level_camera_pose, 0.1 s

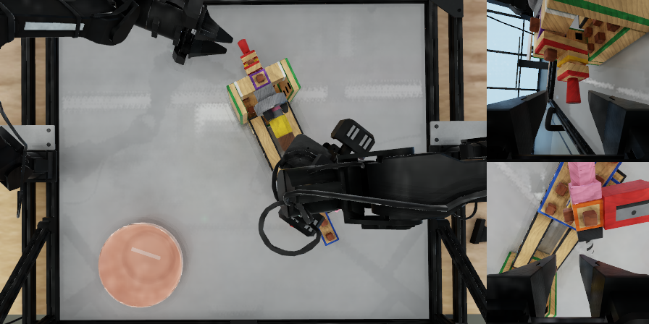R 116 556 -18, -17 98 4, -57 -7 -82, 24. L -42 613 237, 92 28 -28, -32 94 -12, 40. Camera 716, -1 100 1, 100 1 0
R529639246483598504443493418024 L489653309592528472468594488040

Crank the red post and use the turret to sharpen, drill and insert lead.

R530638243488599503448497415024 L489653310592531476465593486040
